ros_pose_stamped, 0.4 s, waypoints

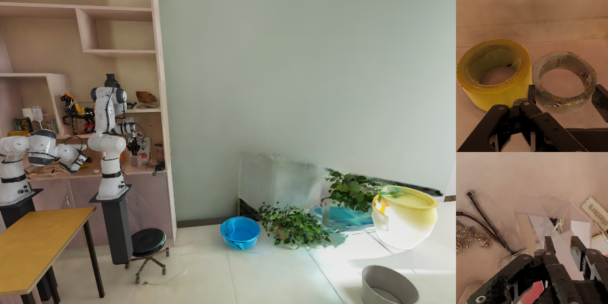R 503 -315 114, 5 -2 -100, 38 93 -1, 25. L 473 88 72, 83 0 -56, -1 -100 -2, 62. Camera -1484 -930 711, 95 -12 -29, -12 -99 0
right_pose: {position: {x: 0.5027, y: -0.3150, z: 0.1142}, orientation: {x: 0.193, y: 0.981, z: -0.008, w: 0.025}}
right_gripper: {position: 0.0250}
left_pose: {position: {x: 0.4730, y: 0.0885, z: 0.0717}, orientation: {x: -0.883, y: 0.011, z: -0.470, w: 0.005}}
left_gripper: {position: 0.0618}

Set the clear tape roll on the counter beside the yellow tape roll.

right_pose: {position: {x: 0.5028, y: -0.3152, z: 0.1143}, orientation: {x: 0.194, y: 0.981, z: -0.008, w: 0.024}}
right_gripper: {position: 0.0249}
left_pose: {position: {x: 0.4969, y: 0.0674, z: 0.0412}, orientation: {x: -0.889, y: 0.008, z: -0.458, w: -0.002}}
left_gripper: {position: 0.0404}
